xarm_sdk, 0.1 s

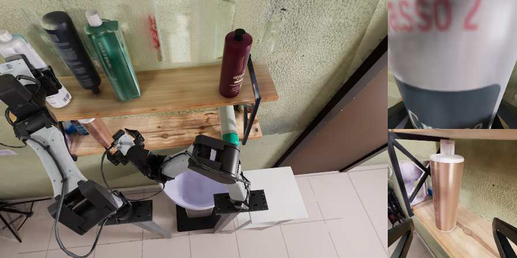R 237 231 175, 71 69 -11, 70 -71 7, 97. L 367 413 419, 96 26 -10, 26 -96 4, 72. Camera -159 -43 884, 51 -3 -86, -9 -100 -2
right.set_servo_cartesian([237.5, 231.0, 174.8, 149.9, -82.5, 74.3])
right.set_gripper_position(839)
left.set_servo_cartesian([367.3, 412.9, 418.8, 159.1, -83.6, 36.1])
left.set_gripper_position(619)

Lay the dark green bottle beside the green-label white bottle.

right.set_servo_cartesian([222.4, 186.6, 274.1, 146.8, -86.9, 67.5])
right.set_gripper_position(849)
left.set_servo_cartesian([315.4, 376.0, 474.5, 196.2, -89.1, -8.2])
left.set_gripper_position(271)
